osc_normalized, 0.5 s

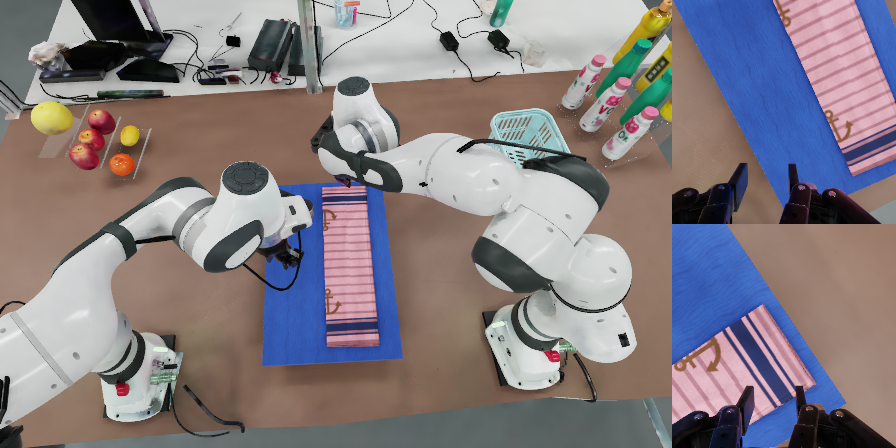R 433 -91 188, 0 0 -100, 83 -56 0, 40. L 150 103 294, 0 0 -100, -45 -89 0, 40. Camera -193 -24 1134, 45 -1 -89, -7 -100 -2

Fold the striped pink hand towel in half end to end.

[0.108, 0.073, -0.042, -0.003, 0.009, 0.625, 0.09, 0.240, 0.658, 0.148, 0.001, 0.003, -0.369, 0.10]
